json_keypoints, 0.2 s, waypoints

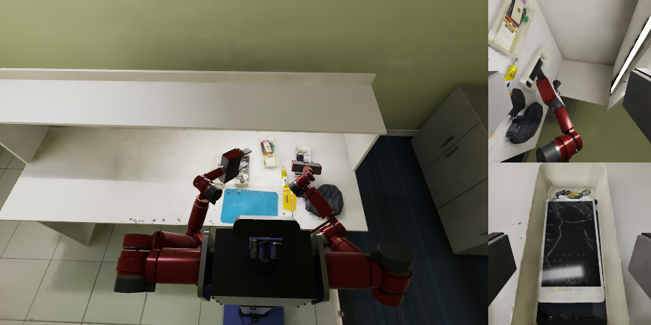R 637 -263 70, 70 -9 -71, -12 -99 0, 78. L 520 62 293, 66 -67 -33, 28 -19 94, 78. Camera -160 43 1329, 53 2 -85, 3 -100 -1
{"right": {"points": [552.8, -252.3, 154.9, 642.9, -214.1, 69.8, 630.9, -311.4, 70.0]}, "left": {"points": [440.1, 142.4, 333.5, 533.2, 52.4, 339.5, 505.9, 71.5, 247.3]}}

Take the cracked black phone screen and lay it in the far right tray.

{"right": {"points": [538.9, -251.6, 180.6, 629.0, -213.4, 95.8, 617.2, -310.0, 95.7]}, "left": {"points": [439.9, 142.4, 333.2, 532.9, 52.5, 338.8, 506.0, 71.5, 247.4]}}
